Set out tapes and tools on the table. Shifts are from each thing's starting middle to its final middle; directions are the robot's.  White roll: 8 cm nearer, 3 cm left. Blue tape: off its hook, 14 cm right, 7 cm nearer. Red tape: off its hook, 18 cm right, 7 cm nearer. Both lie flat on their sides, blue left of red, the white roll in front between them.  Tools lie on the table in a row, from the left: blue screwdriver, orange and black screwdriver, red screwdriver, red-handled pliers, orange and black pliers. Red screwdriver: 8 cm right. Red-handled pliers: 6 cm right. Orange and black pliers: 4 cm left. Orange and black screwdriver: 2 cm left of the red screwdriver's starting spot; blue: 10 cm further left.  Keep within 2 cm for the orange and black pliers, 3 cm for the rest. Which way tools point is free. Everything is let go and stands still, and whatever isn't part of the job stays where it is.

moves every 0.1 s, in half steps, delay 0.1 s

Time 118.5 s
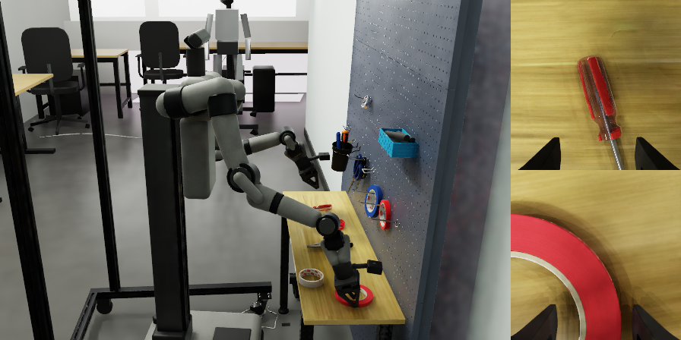C520 R571720577537593494485500401041e488633610 L558696746550587500501499400039e456652739

R510494499
R510494501
R506496502
R504498502
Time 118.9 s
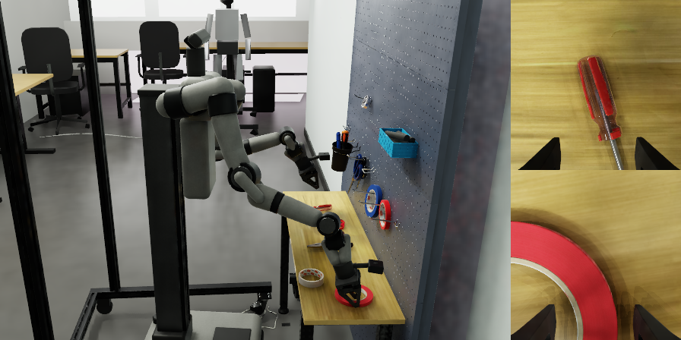C520 R572720577538592494485500401041e488633610 L558696746550587500501499400039e456652739

hold
hold
hold
R488476507499500492500
R483464513499498488500
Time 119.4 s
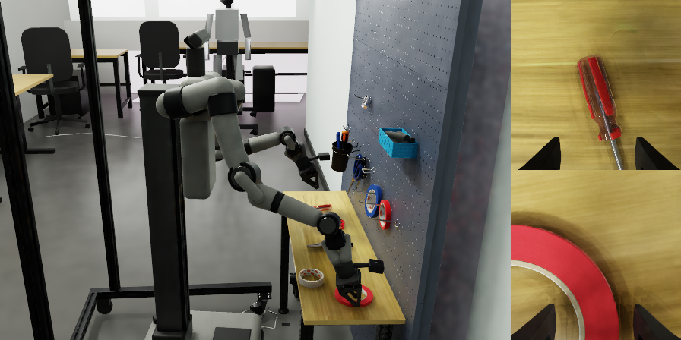C520 R574717579541591495486501401041e484635610 L558696746550587500501499400039e456652739

R457450521497498484500
R451480540497500484500
R469498566499496480500
R483508573501496480500
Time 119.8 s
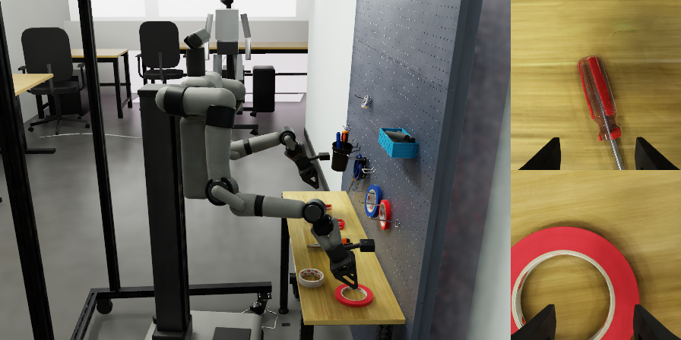C520 R570708585554584494488501401041e468646613 L558696746550587500501499400039e456652739

R496498577500496476500
R500492578502496476500
R498494576502496478500
R495496575500496476500
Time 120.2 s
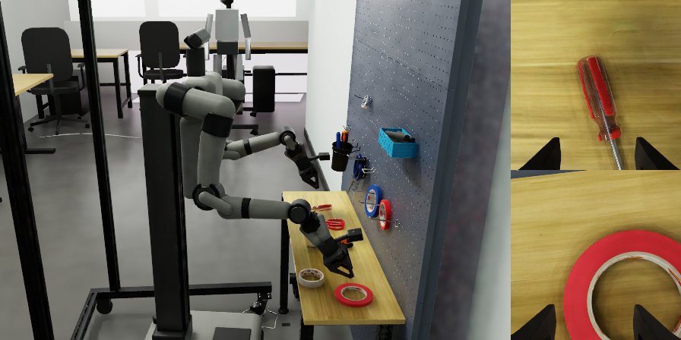C520 R571706600568573497492503400041e458652620 L558696746550587500501499400039e456652739

R495494575500496476500
R493494573500496478500
R495488569498496476500
R497480568498496474500
